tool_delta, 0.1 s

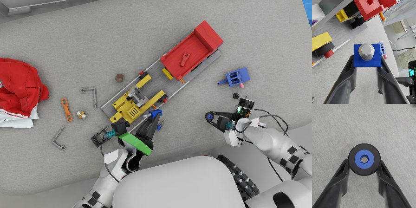R 176 983 49, -71 63 31, 28 -14 95, 25. L 3 912 49, 50 17 85, 58 -80 -18, 19. Camera 1023, 1 100 9, 100 -1 0

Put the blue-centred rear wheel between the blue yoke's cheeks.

R500500500500500500475 L504509497498499490481
